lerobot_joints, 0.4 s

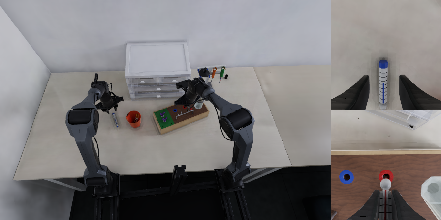R joints 18 110 -83 0 57 6, 376 -121 114, 17 7 -98, 32 -95 -2, 12. L joints -3 116 -79 0 58 -19, 386 300 61, 0 0 -100, 36 -93 0, 33. Camera -159 30 990, 50 -3 -87, -5 -100 1
{"right_j1.pos": 17.8, "right_j2.pos": 109.9, "right_j3.pos": -83.2, "right_j4.pos": 0.5, "right_j5.pos": 57.1, "right_j6.pos": 5.8, "right_grip.pos": 12, "left_j1.pos": -3.0, "left_j2.pos": 116.5, "left_j3.pos": -79.1, "left_j4.pos": -0.4, "left_j5.pos": 57.6, "left_j6.pos": -19.4, "left_grip.pos": 34}

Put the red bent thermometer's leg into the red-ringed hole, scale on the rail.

{"right_j1.pos": 17.4, "right_j2.pos": 110.8, "right_j3.pos": -83.1, "right_j4.pos": 1.0, "right_j5.pos": 56.6, "right_j6.pos": 4.1, "right_grip.pos": 7, "left_j1.pos": -3.0, "left_j2.pos": 116.5, "left_j3.pos": -79.1, "left_j4.pos": -0.4, "left_j5.pos": 57.6, "left_j6.pos": -19.3, "left_grip.pos": 34}
